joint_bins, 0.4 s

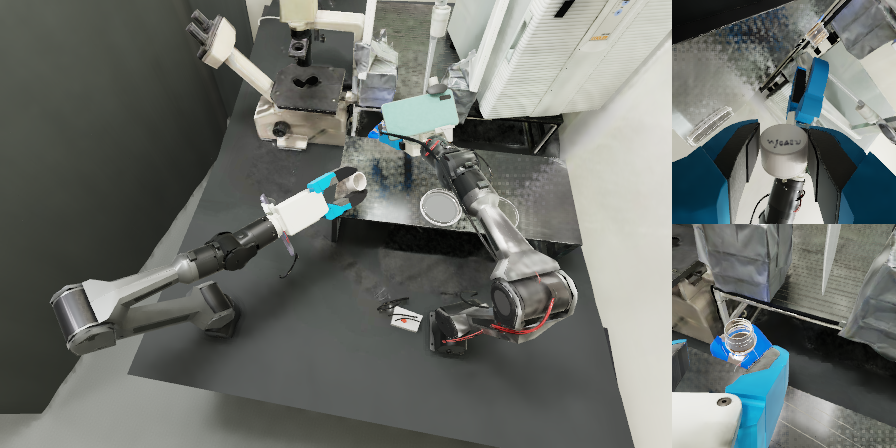R joints 20 73 -59 -1 19 136, 453 -134 209, 79 24 -56, 28 -96 0, 74. L joints -45 52 -23 -11 -14 9, 270 -31 236, 65 -75 -12, 62 44 65, 40. Camera -198 -4 907, 47 1 -88, 6 -100 2

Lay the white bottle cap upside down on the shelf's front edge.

127 128 128 130 128 126 127 127 140 147 148 101 44 60
